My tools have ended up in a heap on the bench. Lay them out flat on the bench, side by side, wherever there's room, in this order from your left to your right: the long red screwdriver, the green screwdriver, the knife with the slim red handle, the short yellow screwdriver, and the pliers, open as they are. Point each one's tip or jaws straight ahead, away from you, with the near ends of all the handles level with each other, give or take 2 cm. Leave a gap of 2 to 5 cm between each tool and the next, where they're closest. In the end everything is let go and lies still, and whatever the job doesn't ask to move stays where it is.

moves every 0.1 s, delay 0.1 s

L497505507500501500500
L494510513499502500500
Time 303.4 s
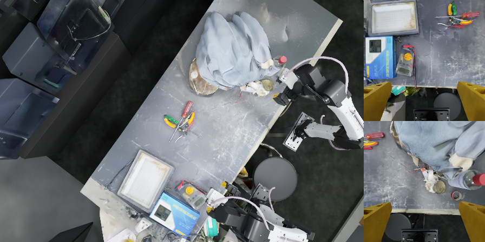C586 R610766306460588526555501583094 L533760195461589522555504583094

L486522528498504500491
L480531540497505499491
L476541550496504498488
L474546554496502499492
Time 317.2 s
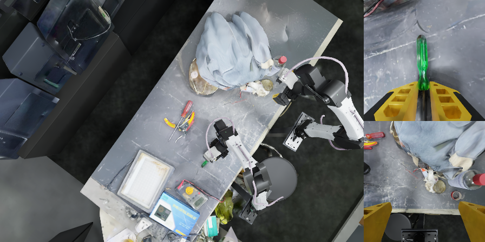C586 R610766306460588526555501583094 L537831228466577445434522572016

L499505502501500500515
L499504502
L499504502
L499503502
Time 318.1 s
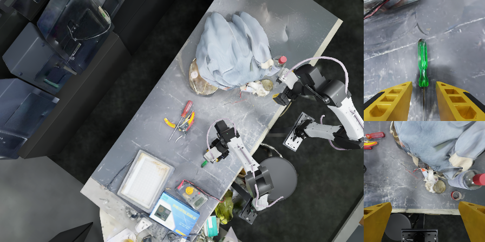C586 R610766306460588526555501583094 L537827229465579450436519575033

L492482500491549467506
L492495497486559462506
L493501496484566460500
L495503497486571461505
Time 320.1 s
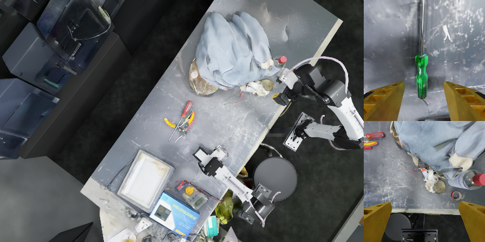C586 R610766306460588526555501583094 L536831221493600498569503427056

L500513501501503497500
L500512501501502496500
L499511501501501497500
L499511501501501497500
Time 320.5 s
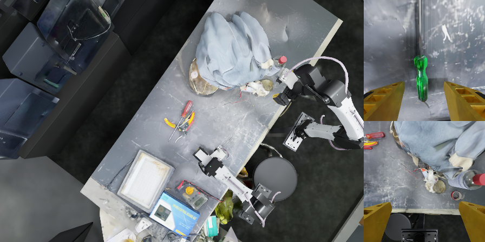C586 R610766306460588526555501583094 L536832221493600499567503426056

L499511501501501497500
L499510501501501497500
L499510501501501497500
L499511501501501497500
L499511501501501497500
L499510501501501497500
L498510501501501497500
L498510502501501497500
L498510502501501497500
L498510502501501497500
L499510502501501497500
L499510502501500497500
L499509502
L498508502
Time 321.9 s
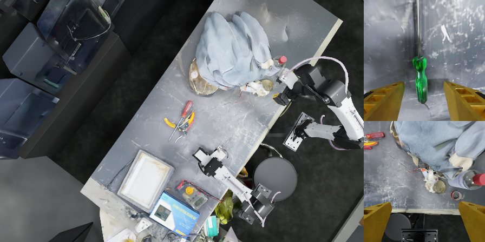C586 R610766306460588526555501583094 L536833221494600499566503425056

L498508501
L498508501
L498508502
L499508502
L499508502
L499508502
L498511502
L497513503
L498513502
L498511502
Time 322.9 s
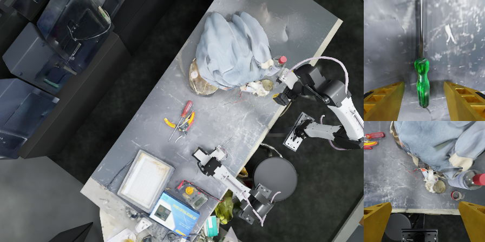C586 R610766306460588526555501583094 L535835221495600499567503425056

L498508502
L499506501
L499506501
L499507501
L499507501
L499507501
L499507501
L499507501
L499507501500501499460
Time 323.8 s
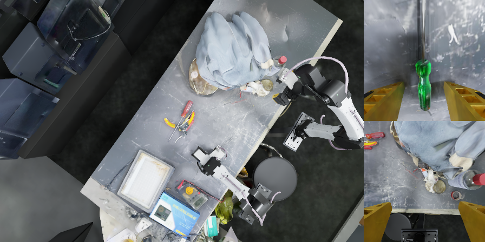C586 R610766306460588526555501583094 L535835221495600499567503425056

L499507501500501499460
L501507499499501498466
L501506499499501498483
L501506499499500498485
